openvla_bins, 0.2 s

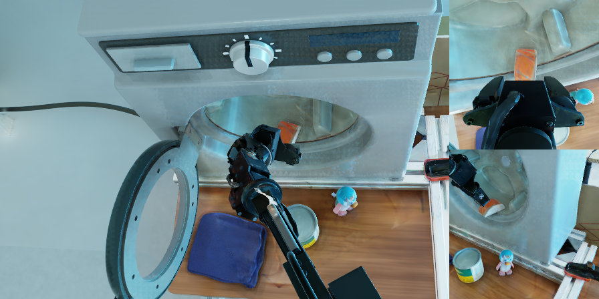R 78 -4 838, 31 -16 94, 93 25 -26, 50. Camera 939, -23 -37 -90

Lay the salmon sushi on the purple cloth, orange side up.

128 127 128 130 128 127 255
